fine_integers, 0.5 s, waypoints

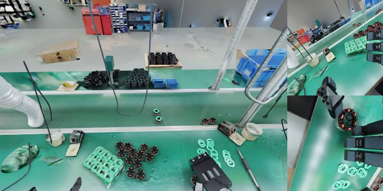R 278 -272 36, -8 -21 -98, -94 35 0, 31, tips -110 -63 133, -115 -118 131, -76 -119 128, -52 -136 121. L 218 409 141, 89 29 -35, 30 -95 -3, 114, tips -111 41 144, -161 174 130, -136 197 130, -109 215 122. Base. Camera 41 2 816, 75 0 -66, 0 -100 0
27781,-27167,3627,16785,-24254,1837,3150,-10989,-6279,13290,-11465,-11847,13085,-7569,-11854,12832,-5208,-13583,12122,21846,40931,14088,-24092,-3491,-16547,11400,-11137,4138,14416,-16083,17424,12994,-13586,19676,12974,-10869,21471,12163,0,0,0

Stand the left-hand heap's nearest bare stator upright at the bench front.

27787,-27174,3017,16809,-24266,1825,3031,-11011,-6272,13293,-11483,-11868,13079,-7536,-11809,12818,-5157,-13509,12098,21891,40923,14091,-24102,-3484,-16574,11400,-11164,4144,14411,-16060,17399,13007,-13548,19631,12995,-10868,21470,12162,-46,-50,-1
